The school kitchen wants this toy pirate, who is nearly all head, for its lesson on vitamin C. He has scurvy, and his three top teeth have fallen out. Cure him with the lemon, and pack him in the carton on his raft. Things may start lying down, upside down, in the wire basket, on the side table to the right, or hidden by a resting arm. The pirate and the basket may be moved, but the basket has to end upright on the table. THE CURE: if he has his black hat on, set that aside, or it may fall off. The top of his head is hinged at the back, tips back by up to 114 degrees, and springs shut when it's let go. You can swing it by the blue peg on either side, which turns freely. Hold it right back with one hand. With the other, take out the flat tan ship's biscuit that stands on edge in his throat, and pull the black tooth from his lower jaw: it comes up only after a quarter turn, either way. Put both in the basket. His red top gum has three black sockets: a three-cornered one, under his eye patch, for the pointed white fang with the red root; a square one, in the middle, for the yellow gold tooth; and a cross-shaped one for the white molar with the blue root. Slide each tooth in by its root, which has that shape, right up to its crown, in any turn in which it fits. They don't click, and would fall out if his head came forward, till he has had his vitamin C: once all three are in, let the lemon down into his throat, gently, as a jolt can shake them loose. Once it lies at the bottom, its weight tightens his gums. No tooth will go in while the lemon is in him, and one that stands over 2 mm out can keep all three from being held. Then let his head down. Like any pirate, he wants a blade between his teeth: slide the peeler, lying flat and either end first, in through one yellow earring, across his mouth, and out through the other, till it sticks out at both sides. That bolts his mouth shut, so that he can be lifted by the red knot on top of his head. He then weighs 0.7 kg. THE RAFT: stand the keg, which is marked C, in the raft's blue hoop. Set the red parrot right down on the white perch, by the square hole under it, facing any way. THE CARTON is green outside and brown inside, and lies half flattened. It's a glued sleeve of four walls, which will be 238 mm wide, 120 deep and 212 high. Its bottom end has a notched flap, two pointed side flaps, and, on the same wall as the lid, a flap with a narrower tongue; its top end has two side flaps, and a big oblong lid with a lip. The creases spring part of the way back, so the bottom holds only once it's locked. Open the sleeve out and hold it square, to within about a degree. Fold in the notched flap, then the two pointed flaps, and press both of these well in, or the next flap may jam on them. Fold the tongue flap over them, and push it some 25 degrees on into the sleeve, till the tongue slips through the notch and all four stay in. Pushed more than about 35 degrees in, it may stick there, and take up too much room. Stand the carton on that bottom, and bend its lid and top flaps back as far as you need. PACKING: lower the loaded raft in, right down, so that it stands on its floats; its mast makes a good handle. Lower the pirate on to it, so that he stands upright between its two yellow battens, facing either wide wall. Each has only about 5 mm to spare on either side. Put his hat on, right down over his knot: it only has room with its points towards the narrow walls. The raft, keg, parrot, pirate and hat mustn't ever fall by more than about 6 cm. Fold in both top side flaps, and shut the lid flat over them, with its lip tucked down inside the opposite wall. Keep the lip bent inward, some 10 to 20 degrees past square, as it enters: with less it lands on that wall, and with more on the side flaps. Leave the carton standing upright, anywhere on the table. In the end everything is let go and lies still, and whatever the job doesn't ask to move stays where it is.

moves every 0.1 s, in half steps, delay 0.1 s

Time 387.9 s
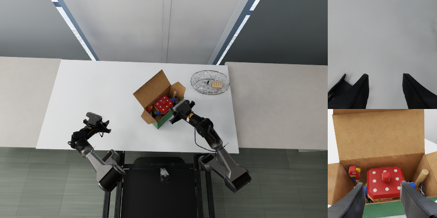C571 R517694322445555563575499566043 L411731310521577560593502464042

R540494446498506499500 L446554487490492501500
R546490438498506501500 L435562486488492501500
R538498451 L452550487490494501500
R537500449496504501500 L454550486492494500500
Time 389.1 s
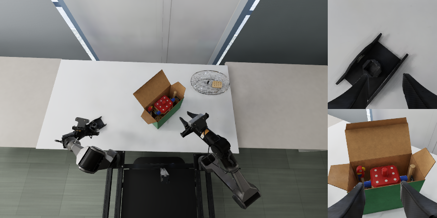C571 R528682306445545571579500561043 L384754306509586549597502478042

R508526493492500494500 L482526503
R507526494492500494500 L490526507498498499500
R506526492492500494500 L492528509
R506526492491500492500 L496526507
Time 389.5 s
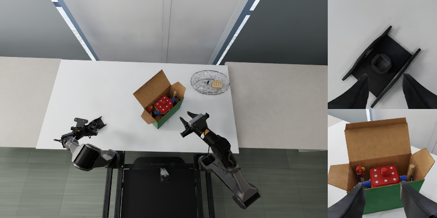C571 R529682306445544571579500561043 L380757306507588548598503479042

R507526494492500494500 L499522511
R507526494492500494500 L503522510
R507526494492500494500 L505522509
R507526494492500494500 L505522509499500496500
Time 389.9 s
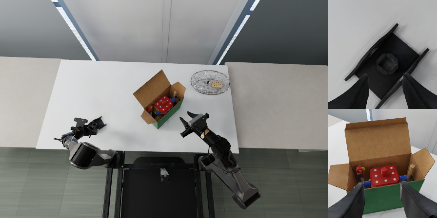C571 R529682306445544571579500561043 L378760307506588548598504480042

R507526494492500494500 L506518507
R507526494492500494500 L507514504
R507526494492500494500 L509510503
R507526494492500494500 L511508503
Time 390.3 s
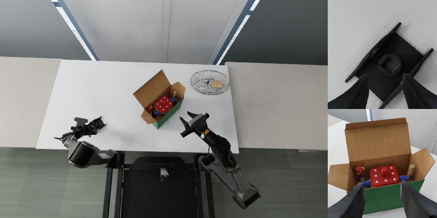C571 R529682306445544571579500561043 L378761307506588547598504480042

R507526494490502495500 L511508503
R507526494490502495500 L511508503
R507526494492500494500 L511506503
R507526494491500492500 L511508503
R506526492491500492500 L511508501
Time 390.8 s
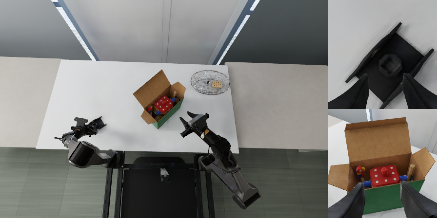C571 R529682306445545571579501561043 L378761308506588547598504480042

R507526494491500492500 L511508501
R507526494492500494500 L511506503
R507526494492500494500 L511508501
R507526494492500494500 L511508501
R507526494492500494500 L511506501
R507524494492500494500 L517522509502496491500
R507526494492500494500 L524536516501494489500
R507526494492500494500 L525534514501496489500
R507526494492500494500 L524536512499496490500
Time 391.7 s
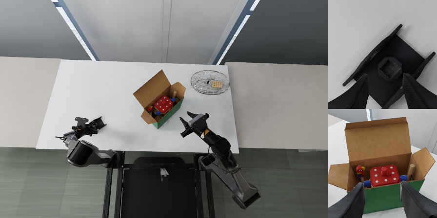C571 R529682306445545571579500561043 L379764309507587548598502483042

R507526494492502494500 L522534512499496490500
R507526494492502494500 L522534510499498490500
R507526494492502494500 L519530509500498492500
R507524496492500494500 L519526509500500494500
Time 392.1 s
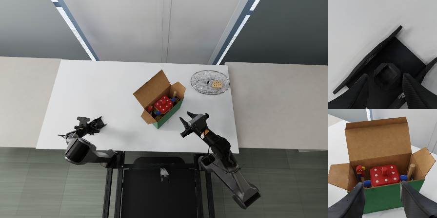C571 R529682306445545571579501561043 L380768311508587548599500484042

R507524496492500494500 L519524507
R507524494492500494500 L519524507
R507524494492500494500 L518526505498500494500
R507526494492500494500 L518526505498500494500
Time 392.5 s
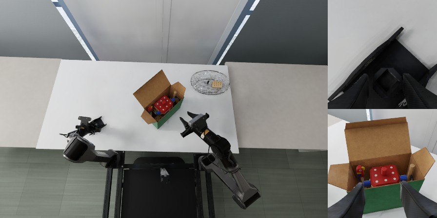C571 R529682306445545571579501561043 L380771313508587549599500485042

R507526494492500494500 L518520503498500494500
R507526494492500494500 L517516501498500494494
R507526494492500494500 L516512497498502494494
R507526494492500494500 L516510497498502494488
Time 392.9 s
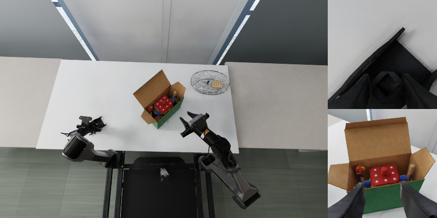C571 R529682306445545571579500561043 L381772314507587548599500485038

R507526494492500494500 L516510497498502494488
R507526494492500494500 L516510497498502494488
R507526494492500494500 L516510497498500494494
R507526494492500494500 L516510497498500494494
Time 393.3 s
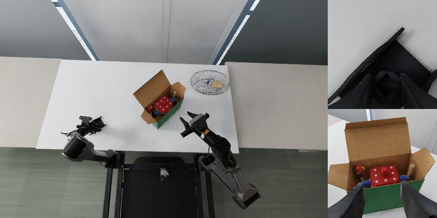C571 R529682306445545571579500561043 L381772314507587548599500485034

R507526494492500494500 L516510497498502494494
R506526492492500494500 L516510497498502494504
R506526492492500494500 L516510497
R506526492492502494500 L516510497
R507526494492502494500 L516510497
R507526494490502495500 L516508497
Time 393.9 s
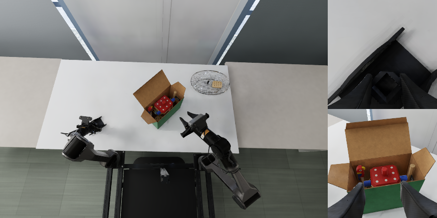C571 R528682306445545570579501562043 L381772314507587548599500485034

R507524496492500494500 L516508497
R507524496492500494500 L514508498
R507524496492500494500 L513508496
R507526494492500494500 L513508496
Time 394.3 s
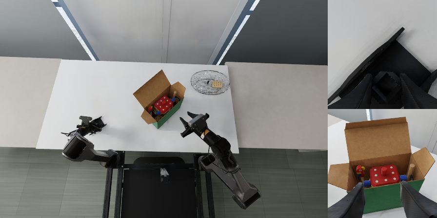C571 R529682306445545571579501561043 L381772314508587548599500485034

R507526494492500494500 L513508496
R507526494492500494500 L513508496
R507526494492500494500 L513508496
R507526494492500494500 L513508496
R507526494492500494500 L513508496
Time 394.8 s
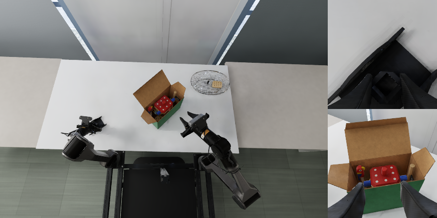C571 R529682306445545571579501561043 L381772314508587548599500485034

R507526494492500494500 L513506496
R507526494492500494500 L512506497
R507526494492500494500 L513478496
R505526494492502494500 L516450497
R505522494492500494500 L538424501498502494500
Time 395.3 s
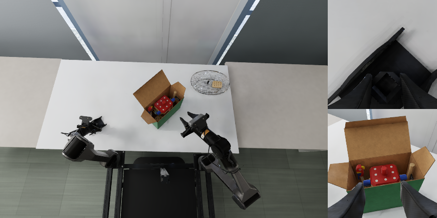C571 R529683306445545570579500561043 L383771313510588547599497484034

R505518494493502496500 L552404507498504499500
R505516496494500495500 L573400514501506502500
R505516496494500495500 L588402516500508506500
R503516495494500495500 L596400513505508511500
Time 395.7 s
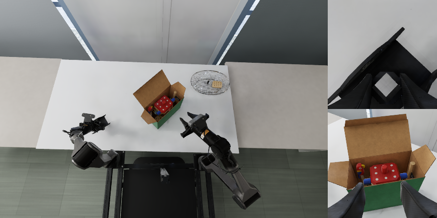C571 R529683306445546570579501561043 L395757315514588545598496479034

R503516495494500495500 L597398509508508514500
R503516497494500495500 L592394506515508514500
R505514496494500495500 L589392505519508513500
R505514496494500495500 L586386508522510510500
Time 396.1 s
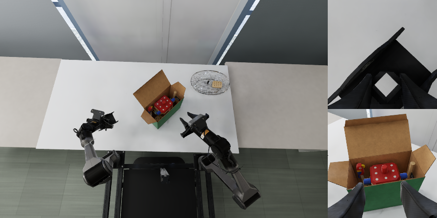C571 R529683306445546570579501561043 L415741316513587548595503470034

R505516496494500495500 L584382509526510509500
R503514497495500497500 L584380509526508503500
R503514495495500497500 L584380509525508499500
R503514495495500497500 L588380509521508494500
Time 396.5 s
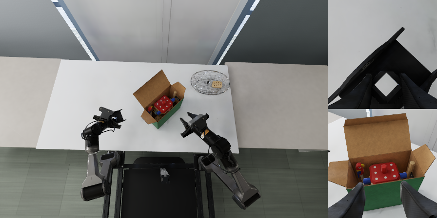C571 R529683306445546570579501561043 L429727316515583554593507463034

R503514497495500497500 L591382511520508490500
R503514497494500495500 L595386511515506487500
R503514497494500495500 L599390510512502484500
R503514497494500495500 L591408513508498483500
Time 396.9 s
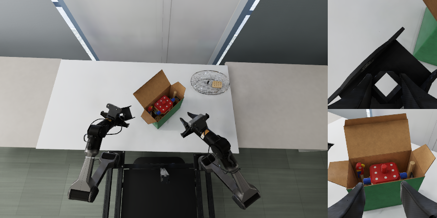C571 R529683306445546570579501561043 L447710317524578558590504456034

R503514497 L582428515502494485500
R503514497 L574440518500494487500
R503514497 L546452514503494491500
R503514497 L549462517502492491500
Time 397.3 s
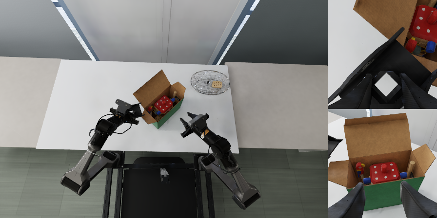C571 R529684306446547570579501561043 L460705319528579554590498456034

R503510497 L560464518501490489500
R502508499 L578464523499488490500
R500504500 L551466518502488491500
L552476520500486494500
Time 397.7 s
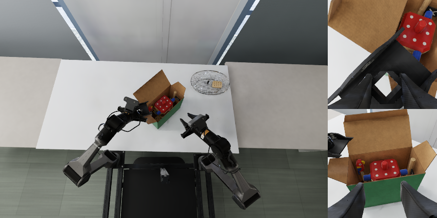C571 R529685305446549569579501562043 L471703321528581551591494460034

L559484522500484494500
L574490526498482494500
L550486523500486494500
L549492523503484495500
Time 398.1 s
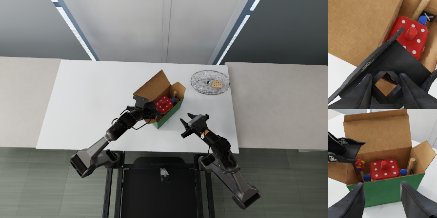C571 R530685305446549569579501561043 L482706323524584549594493467034

L554498526501482496500
L562504527501480498500
L547498524503484497500
L538496522505486496500
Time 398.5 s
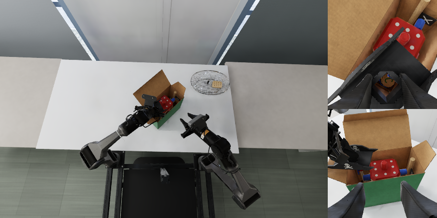C571 R530685305446549569579501561043 L491711325518586548596494474034

L532494522507486494500
L529492521507488494500
L527490519507490496500
L522486518507490496500
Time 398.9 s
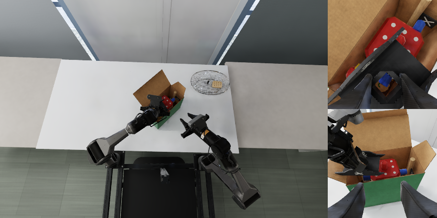C571 R530685305446549569579501561043 L496715327514587548598496479034

L518482518507492494500
L515480516507492494500
L513480515507494494500
L513480515507494494500
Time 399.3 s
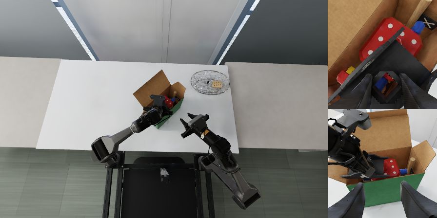C571 R530685305446549569579501561043 L499718328512587547598496482034

L513480515507494494500
L510476514508494493500
L505472511508496493500
L503470512508498493500
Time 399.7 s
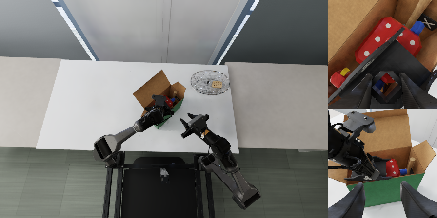C571 R530685305446549569579501561043 L500719329511587547599497484034

L501468512508498493500
L501468510508498493500
L501468510508498493500
L501470510508498493500
L501470510508498493500
L501470510508498493500
L501470510507498494500
L501470510507498494500
L500472508507498494500
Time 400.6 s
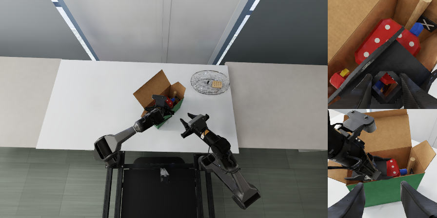C571 R530685305446549569579501561043 L500718329511587548599497484034

L498476509507498494500
L498478509505498494500
L500478506505498494500
L498478507505498494500
L498478507505498494500
L500478506505498494500
L500478506505498494500
L498478507505498494500
L500478506505498494500
L498478507505498494500
L500464513508498491500
L501450516513498488500
L505454530514498490500
L509460543512498490500
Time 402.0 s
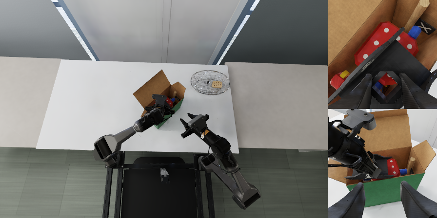C571 R530685305446549569579501561043 L501716330512585550599495484034

L513466550510498493500
L511478551509500495500
L511482545507500496500
L505482532505500496500
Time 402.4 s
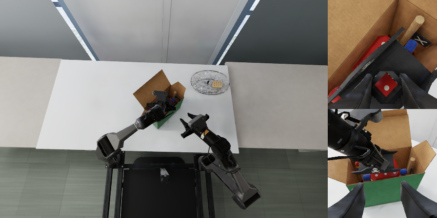C571 R530685305446549569579501561043 L503715336512585552599495484034

L506478527507500494500
L504480526505500494500
L504480526505500494500
L506480527505500494500
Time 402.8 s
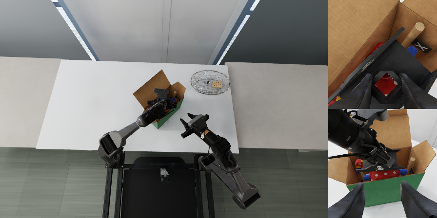C571 R530685305446549569579501561043 L504715339512584553599496484034

L505480525505500494500
L502480522505498494500
L501480516505498496500
L498480513505498496500
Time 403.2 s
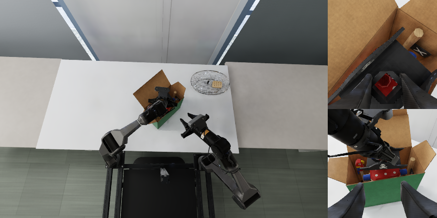C571 R530685305446549569579501561043 L505715341513584553599495484034

L497480511505498494500
L497480509505500494500
L497480509505500496500
L497480509505498496500
L497480509505498494500
L497480509505498494500
L497480509505500496500
L497480509505500496500
L497480509505500496500
L497480509505498494500
L497480509505498494500
L495488512505494494500
L494496514505492494500
L494500514503492497500
L494502514503492497500
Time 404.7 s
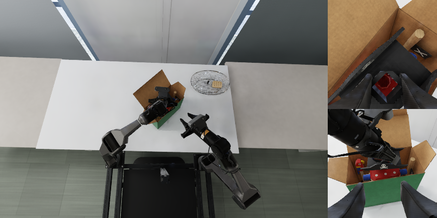C571 R530685305446549569579501561043 L505716342511584553599495486034

L496502514501494498500
L496500514502496499500
L498502513
L498502513502498499500
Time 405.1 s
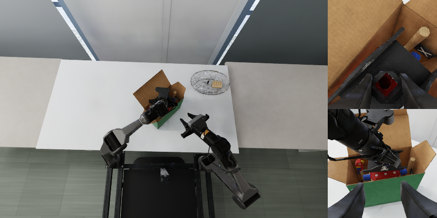C571 R530685305446549569579501561043 L505719342509585552599497487034

L496506514500498500500
L498510513
L495504512
L497504511
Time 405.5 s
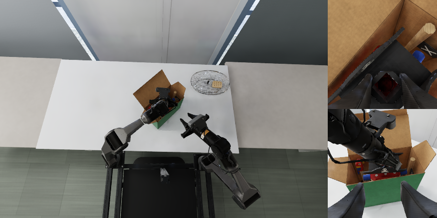C571 R530685305446549569579501561043 L504723342507586550599499488034

L499502511503498497500
L500502513
L500502513
L500504513503498495500
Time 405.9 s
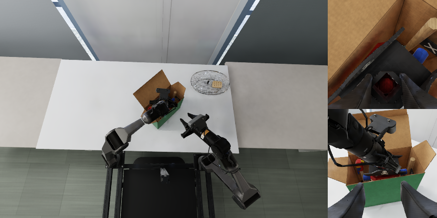C571 R530685305446549569579501561043 L505726342507587549599499488034

L500504513505498494500
L498498513505498494500
L498492513505498494500
L498488513505498494500
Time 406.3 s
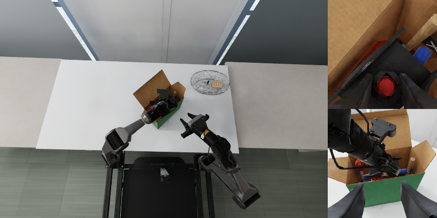C571 R530685305446549569579501561043 L505727342507587549599499488034

L497488511505498494500
L497488511505498494500
L497488511505498496500
L497488511505498496500
L497488511505498494500
L499488511503498495500
L497488511503498495500
L497488511505498494500
L497488511505498496500
L499488511505498494500
L499488511503498495514
L497488511503498497509
L497488511505498494505
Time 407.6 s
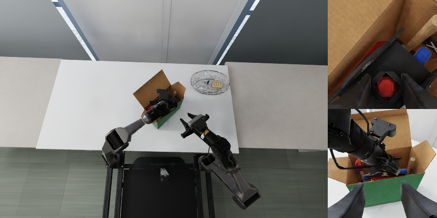C571 R530685305446549569579501561043 L505728342507587549599499488043

L497486511505498494500
L499484511505498494500
L497482511505498494500
L497482511505498494500
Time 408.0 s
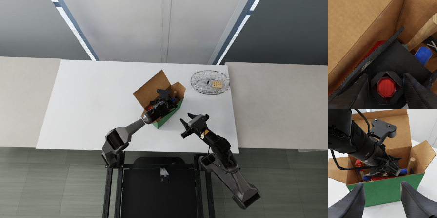C571 R530685305446549569579501561043 L505728342507587549599499488043

L497484511505498494500
L497454505508500491500
L496424499511504488500
L495420497511504488500
R510514526498504499460 L486412489511508488500
R519528551494508495460 L479414479511510488500
R523534564492508494471 L475416472511512488500
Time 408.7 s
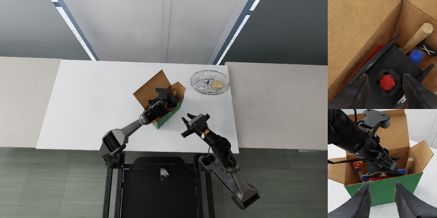C571 R532685308448549570581500559010 L503718341512584553599496484043

R521542571489508493491 L460434458512514490500
R522544573488508495500 L447452449512518492500
R522540573490508495500 L443460442513520494500
R514526554493506498500 L463466459510516493500
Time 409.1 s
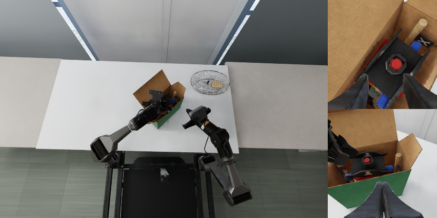C571 R536693319454557568583501555000 L495711333518582555597495476043

R516522556495508497500 L464468456510516493500
R519526565493510498500 L458470450510516493500
R523526572495510497500 L449472440512518492500
R517520558496508499500 L462472457510514491500
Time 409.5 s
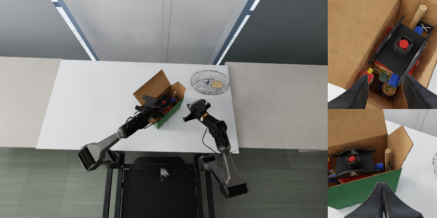C571 R539699329459562567586501551000 L487709324523580556595496468043

R519522557495508497500 L462476457510514491500
R521524563495508497500 L458480450510516493500
R526530574493510496500 L447482441512518492500
R521524558495508497500 L462482455510514493500
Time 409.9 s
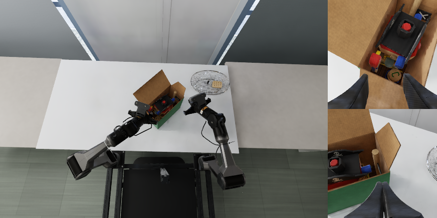C571 R542703338463566565588502548000 L479708315528578556592496460043

R521524558495508497500 L464488456510516493500
R523526564494510495500 L459494452512518492500
R528530573494510493500 L449500442512522492500
R525524557496510495500 L464496456510518493500
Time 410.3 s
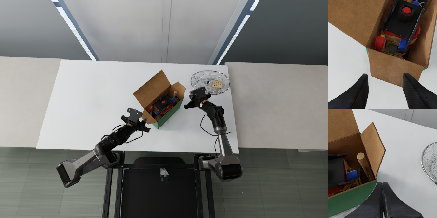C571 R545709348468571563590501544000 L470710306535575556587497451043

R519526557497510497500 L477518471512522492500
R513528565495510497500 L484542482517526493500
R511526566495510497500 L486548487519528492500
R493520554497508497500 L509544510517524493500
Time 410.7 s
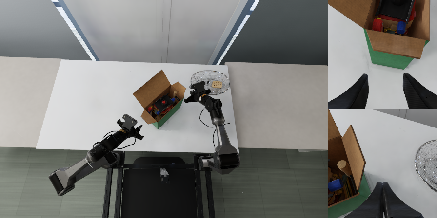C571 R546713357472574562592501540000 L466719302542573554579499439043

R475514543 L533534534516520491500
R468506532 L537520541516516491500
R457506531 L535490540512508492500
R452508535 L529462535508504493500
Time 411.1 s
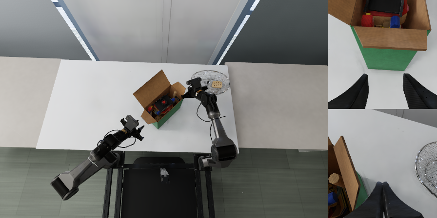C571 R542715361473574561592500539000 L471724305549570553573501432043

R449498519 L527440536507500494500
R450488500 L527428536507498494500
R453480481501502504500 L529430535505498494500
R451480469 L530432537503498495500
